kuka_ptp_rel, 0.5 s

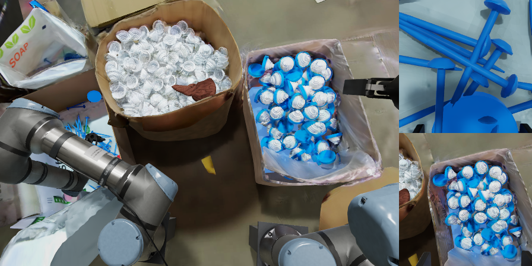R joints -72 -52 -113 -78 82 16, 367 -291 856, 47 0 -88, 0 -100 0, 88. L joints -22 -171 -102 3 90 74, 312 639 12, 0 -1 -100, -12 -99 1, 88. Camera 107 8 1310, 29 8 -95, 10 -99 -5

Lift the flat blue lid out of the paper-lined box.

L: PTP_REL {A1 0.00, A2 -0.26, A3 -0.15, A4 0.96, A5 0.00, A6 0.01}
L: GRIP(59.6)
